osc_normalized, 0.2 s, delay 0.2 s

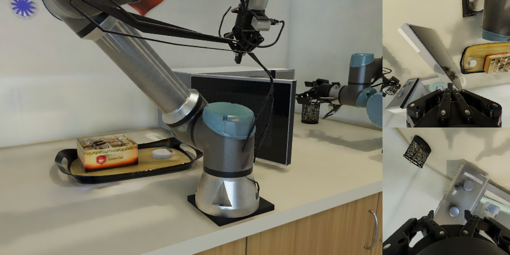R 429 -270 196, 100 7 0, -6 87 -50, 87. L 267 180 338, 49 -10 -86, 20 98 0, 0. Camera -603 833 372, 85 -47 -23, -49 -87 0

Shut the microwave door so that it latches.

[0.000, 0.000, 0.000, 0.000, 0.000, 0.000, -1.00, 0.009, 0.029, -0.041, 0.002, -0.006, -0.031, 1.00]
